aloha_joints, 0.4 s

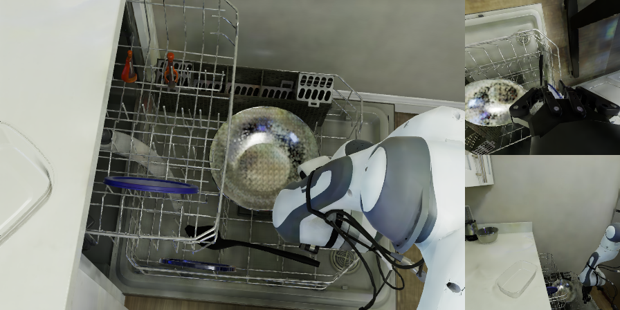R joints -14 66 8 -117 -2 170 -78, 419 -2 -416, -19 14 -97, -93 29 23, 34. Camera 146 202 852, 34 -4 -94, -1 -100 4
[-0.238, 1.146, 0.142, -2.038, -0.038, 2.970, -1.369, 0.38]

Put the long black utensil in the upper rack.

[-0.229, 1.362, 0.125, -1.829, -0.049, 2.995, -1.395, 0.38]
